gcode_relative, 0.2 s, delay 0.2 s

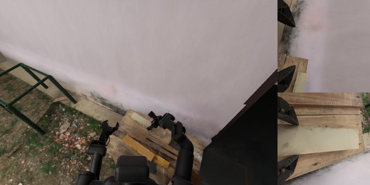R 624 -127 32, 27 42 -87, 83 -56 -1, 78. L 594 237 154, 95 -11 -28, -12 -99 -1, 95. Camera -63 -33 1232, 70 2 -71, 5 -100 2

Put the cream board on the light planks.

T1 G91 G1 X2.8 Y-0.6 Z-4.9 A0.0 B0.0 C0.0 S36.6
